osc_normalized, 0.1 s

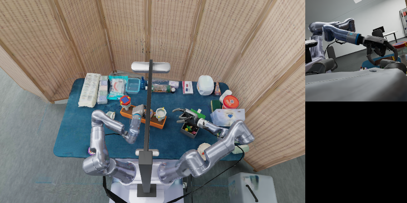R 343 -177 274, -15 97 21, 92 22 -33, 87, tips -17 78 138, -22 154 133, -28 82 85, -45 82 78, -63 85 72. L 392 3 199, 9 -71 -70, 96 24 -12, 73, tips -1 79 135, 12 146 149, 16 84 79, 34 89 74, 51 88 66. Camera -188 -7 1331, 52 -1 -85, 2 -100 3

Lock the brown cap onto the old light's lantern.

[0.074, -0.017, -0.055, -0.019, -0.088, 0.047, -0.78, 0.000, 0.000, 0.000, 0.000, 0.000, 0.000, 0.000, 0.000, 0.000, 0.000, 0.000, 0.000, 0.000, 0.000, 0.000, 0.019, -0.032, 0.038, 0.095, 0.003, 0.025, 0.48, 0.000, 0.000, 0.000, 0.000, 0.000, 0.000, 0.000, 0.000, 0.000, 0.000, 0.000, 0.000, 0.000, 0.000, 0.000]
